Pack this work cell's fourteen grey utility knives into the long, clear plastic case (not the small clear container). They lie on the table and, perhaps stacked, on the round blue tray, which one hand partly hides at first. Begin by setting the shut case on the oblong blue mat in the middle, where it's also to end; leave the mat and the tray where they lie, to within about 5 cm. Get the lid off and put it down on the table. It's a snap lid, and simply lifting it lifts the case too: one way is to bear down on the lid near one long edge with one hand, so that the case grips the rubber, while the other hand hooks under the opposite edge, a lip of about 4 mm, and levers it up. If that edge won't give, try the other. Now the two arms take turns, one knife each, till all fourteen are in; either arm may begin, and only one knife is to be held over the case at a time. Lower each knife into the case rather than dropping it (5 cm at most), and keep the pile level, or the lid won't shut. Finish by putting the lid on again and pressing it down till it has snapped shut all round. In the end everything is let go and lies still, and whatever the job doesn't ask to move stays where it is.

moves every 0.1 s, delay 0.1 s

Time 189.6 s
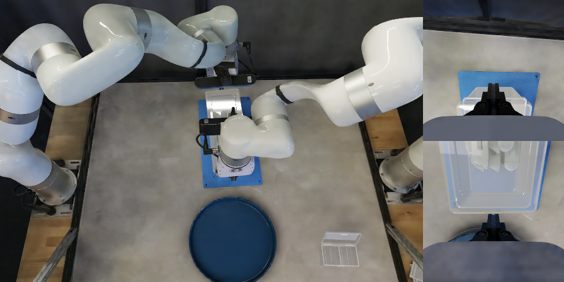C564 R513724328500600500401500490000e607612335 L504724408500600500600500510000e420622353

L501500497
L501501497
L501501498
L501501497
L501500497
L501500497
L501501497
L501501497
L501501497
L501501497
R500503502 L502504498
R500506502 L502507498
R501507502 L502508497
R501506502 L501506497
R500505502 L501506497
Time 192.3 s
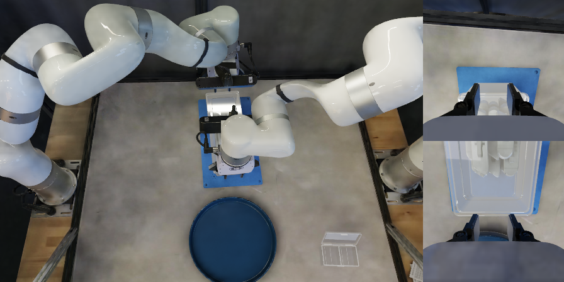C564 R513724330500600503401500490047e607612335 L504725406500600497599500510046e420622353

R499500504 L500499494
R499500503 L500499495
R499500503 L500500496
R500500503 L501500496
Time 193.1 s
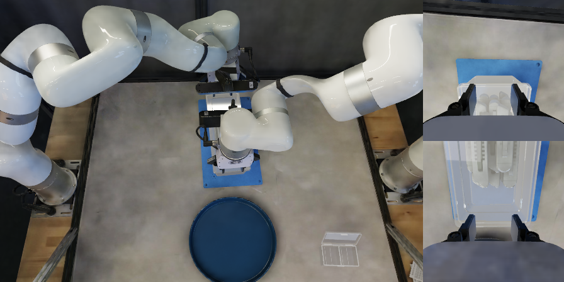C564 R512724334500600503400500490049e607612336 L505725402500600497600500510050e420621351

R500500501 L500499498
R500501499 L500501500
R500502498 L500502501
R500503497 L500502501
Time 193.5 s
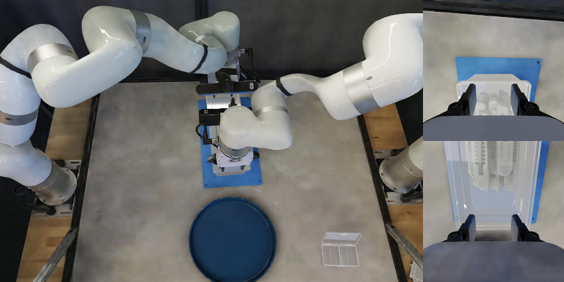C564 R512724335499600503400500490049e607612336 L505725401500600497600500510050e420620351

R500503498 L500502501
R501503498 L500503501
R501503497 L500503501
R500503497 L499503501
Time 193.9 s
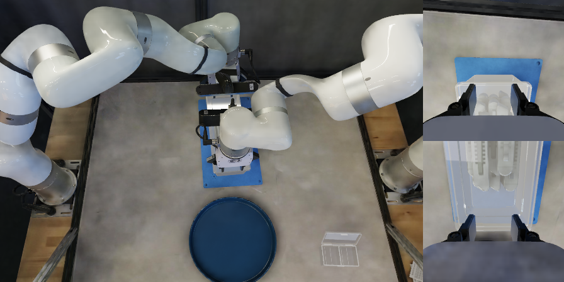C564 R512725335499600503400500490049e606612336 L505726401500600497600500510050e420621351

R500503498 L499502501
R500503498 L499503501
R500503497 L500503501
R501503497 L499502501
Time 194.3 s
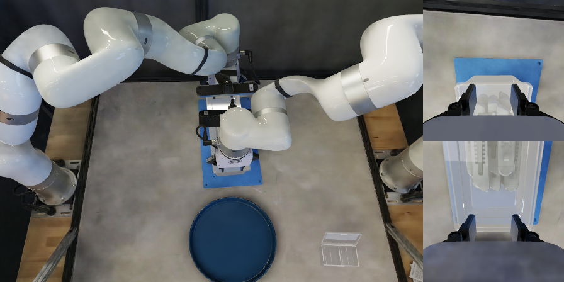C564 R512726335499600503400500490049e606613336 L505727401500600497600500510050e420621351

R501502498
R501501498
R500500498
R500500497
R500500498
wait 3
R500501499 L500501500
R500502499 L500502500
R500503500 L500503500
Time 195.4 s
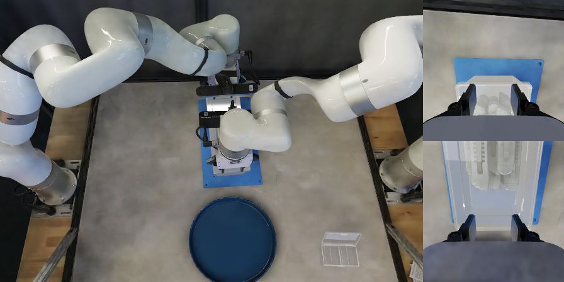C564 R512727335500600503400500490049e606613336 L505727401500600497600500510050e420621351

R500503500 L500503500
hold
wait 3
R502496500 L499496500
R502491500 L499491500
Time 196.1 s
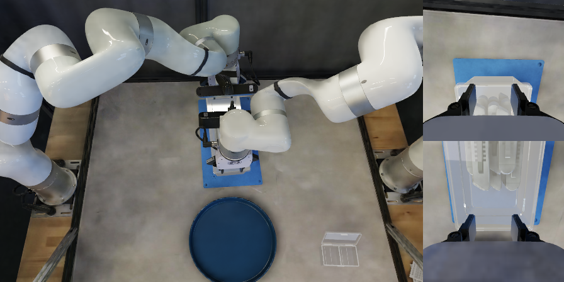C564 R512727335500600503400500490049e606613336 L505727401500600497600500510050e420621351

R502488500500500500521 L498488500500500500520
R501487500500500501521 L498486501500500499520
R502487500500500501515 L497486501501500499514
R505487500 L495487500
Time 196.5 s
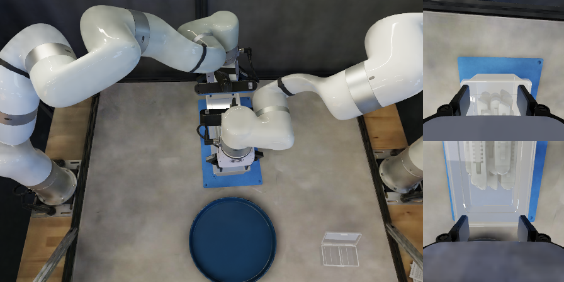C564 R513723335500600503400500490069e608612336 L504723401500600497600500510068e419619351

R506488500 L494488499
R507488500 L493488500
R508489500 L492488500
R509489500 L491488501
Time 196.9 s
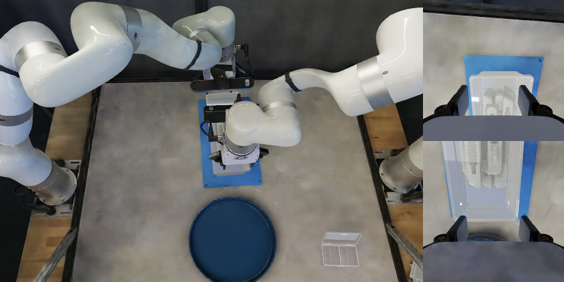C564 R516718335500600503400500490070e612609336 L501719401500600497600500509070e416617349

R510490500 L490489500
R511490500 L489489500
R507494500 L493493500
R508494500 L492493500
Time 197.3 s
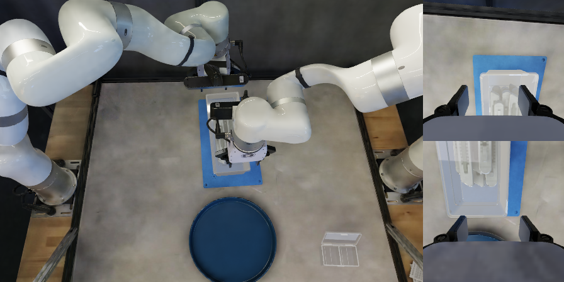C564 R520715335499600503400500490070e617607337 L497716401500600497600500509070e412614347

R511493501 L489493500
R508493501 L491493501
R509494500 L491493500
R512494500 L489493499
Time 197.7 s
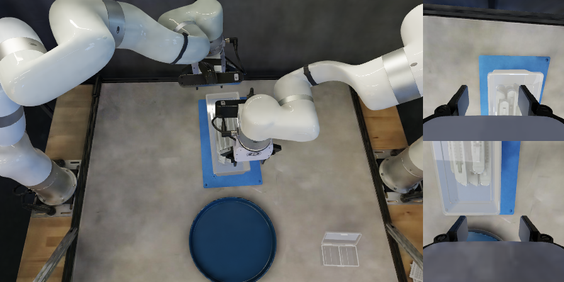C564 R523713335499600503401500490070e621606337 L493714401500600497600500509070e409612346

R510494501 L490493500
R510495501 L490494500
R511495501 L489494499
R511495501 L489494500
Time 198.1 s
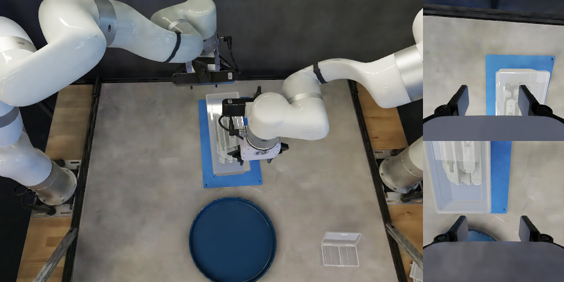C564 R528711335499600503401500490070e625604337 L489712400500600497600500509070e406610345

R508496501 L492495500
R507496501 L493496500
R507496501 L493496500
R507497501 L493496500
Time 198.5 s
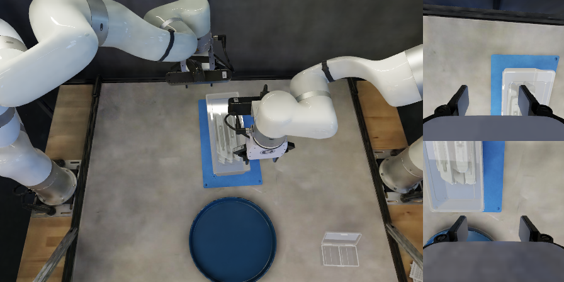C564 R532709335499600503401500490070e629603337 L485710400500600497600500509070e403608343

R507497501 L493496500
R507497501 L494496500
R505497501 L495497500
R503498501 L497498500
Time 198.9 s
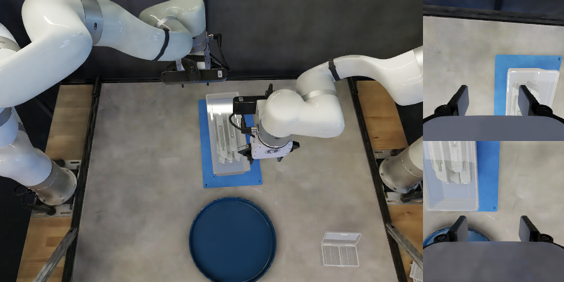C564 R534709335499600503401500490070e632603337 L482709400500600497600500509070e401607342

R503498501 L497498500
R504498501 L496497500
R504498501 L496497501
R504498501 L496497501
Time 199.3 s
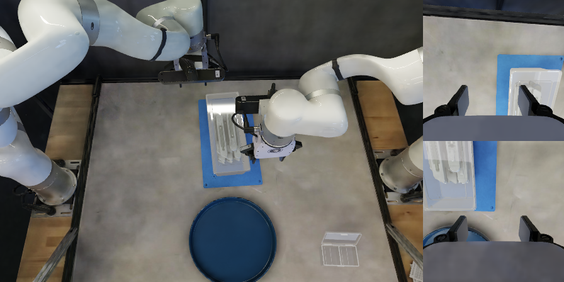C564 R536708336499600503401500490070e633603337 L481709400500600497600500509070e400607342

R503498501 L497498500
R503498500 L498498500
R503498500 L498498500
R502498501 L498497500
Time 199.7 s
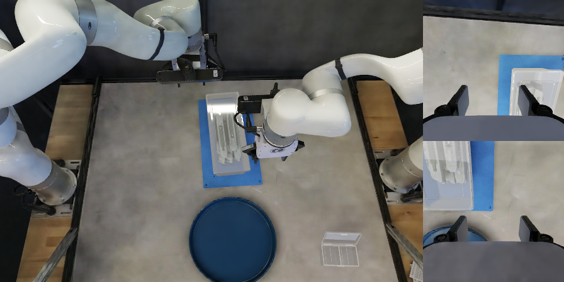C564 R537708336499600503401500490070e635602337 L480709400500600497600500509070e400606341

R502498501 L498497500
R502499501 L498498500
R502499501 L497498500
R502498500 L497498500
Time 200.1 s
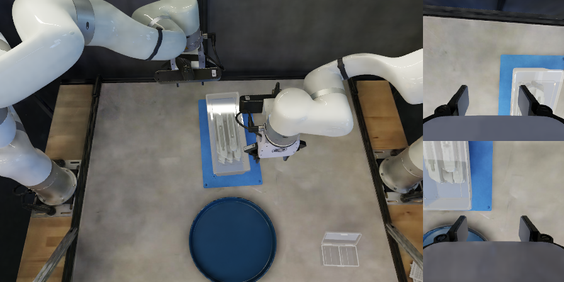C564 R538708336500600503401500490070e636602337 L479709400500600497600500509070e399606341

R502498500 L498498501
R502498501 L498498501
R502498501 L498498500
R502498500 L498498500
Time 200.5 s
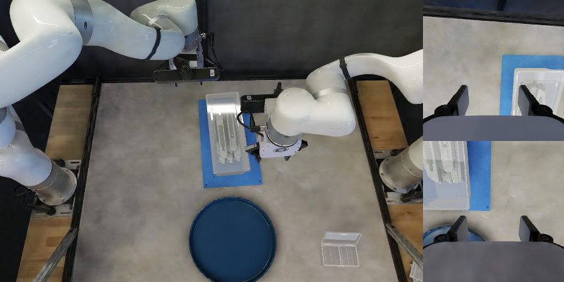C564 R539708336499600503401500490070e637602337 L478708400500600497600500510070e398605340

R502499500 L499498500
L499498500
hold
hold
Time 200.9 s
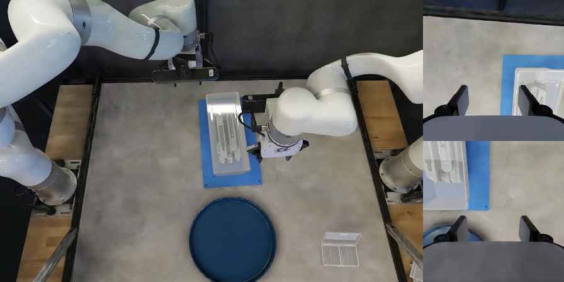C564 R540708336500600503401500490070e637602337 L477708400500600497600500509070e398605340

hold
L501498501
hold
hold
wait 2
